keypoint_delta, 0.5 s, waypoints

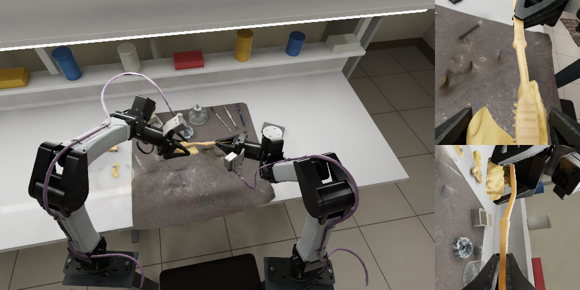R 24 745 486, -94 11 31, -3 -97 24, 6. L -93 751 474, 83 56 -1, 21 -32 -93, 62. Camera 924, 2 84 54, 100 -2 0

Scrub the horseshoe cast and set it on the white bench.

R479509514496496489496507486 L500502501490516538507487465
